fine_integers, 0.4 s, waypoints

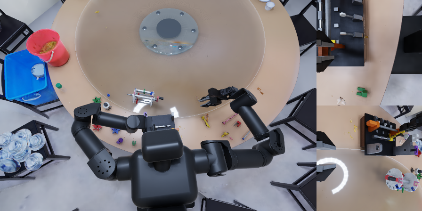R 359 -311 224, 1 65 -76, 100 0 1, 27. L 210 60 139, 0 -1 -100, 0 100 -1, 17. Camera 10 4 1258, 33 -1 -94, -9 -100 -2
35905,-31076,22394,-18141,-18198,-6725,2707,21049,5953,13851,30,-31387,163,1711

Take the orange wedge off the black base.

35899,-31088,22391,-18153,-18168,-6696,2810,21110,6011,15527,32,-31387,173,0
